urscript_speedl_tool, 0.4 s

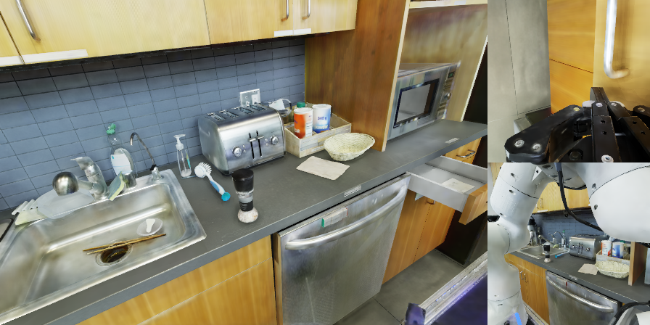R 890 557 679, -27 84 47, -36 -54 76, 0. Camera 450, -5 44 90, 99 10 0

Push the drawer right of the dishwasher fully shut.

speedl(in_tool([-0.003, 0.158, 0.106, -0.36, 0.12, -0.05]), a=5)
rq_move(255)
